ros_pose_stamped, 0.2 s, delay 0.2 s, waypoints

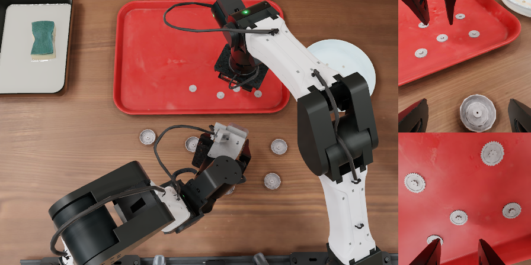R 404 -62 47, 0 1 -100, -46 -89 -1, 31. L 276 -42 40, 79 -38 -47, -44 -90 -2, 66. Camera 17 29 913, 30 0 -95, -2 -100 0
right_pose: {position: {x: 0.4040, y: -0.0622, z: 0.0467}, orientation: {x: -0.972, y: 0.234, z: 0.002, w: 0.007}}
right_gripper: {position: 0.0305}
left_pose: {position: {x: 0.2764, y: -0.0418, z: 0.0405}, orientation: {x: 0.835, y: -0.198, z: 0.502, w: 0.110}}
left_gripper: {position: 0.0656}

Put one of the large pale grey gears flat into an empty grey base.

right_pose: {position: {x: 0.4106, y: -0.0582, z: 0.0400}, orientation: {x: -0.972, y: 0.234, z: -0.004, w: 0.004}}
right_gripper: {position: 0.0297}
left_pose: {position: {x: 0.2774, y: -0.0429, z: 0.0416}, orientation: {x: 0.834, y: -0.194, z: 0.504, w: 0.112}}
left_gripper: {position: 0.0646}
